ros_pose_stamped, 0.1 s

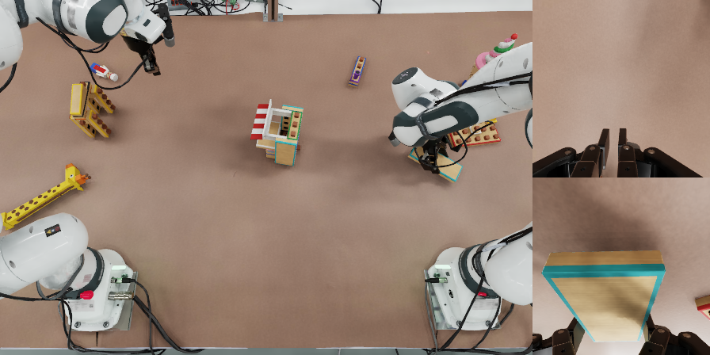R 328 -519 42, -41 -54 -74, 83 -56 -5, 64. L 569 366 210, 0 -1 -100, -97 -26 0, 14. Camera -89 23 1038, 35 1 -94, 0 -100 -1
right_pose: {position: {x: 0.3284, y: -0.5187, z: 0.0420}, orientation: {x: 0.818, y: 0.446, z: -0.331, w: 0.151}}
right_gripper: {position: 0.0642}
left_pose: {position: {x: 0.5695, y: 0.3658, z: 0.2099}, orientation: {x: 0.794, y: -0.607, z: 0.003, w: 0.004}}
left_gripper: {position: 0.0136}

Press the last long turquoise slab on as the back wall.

right_pose: {position: {x: 0.3441, y: -0.4973, z: 0.0507}, orientation: {x: 0.816, y: 0.475, z: -0.320, w: 0.073}}
right_gripper: {position: 0.0232}
left_pose: {position: {x: 0.5544, y: 0.3205, z: 0.2087}, orientation: {x: 0.781, y: -0.624, z: 0.000, w: 0.000}}
left_gripper: {position: 0.0001}
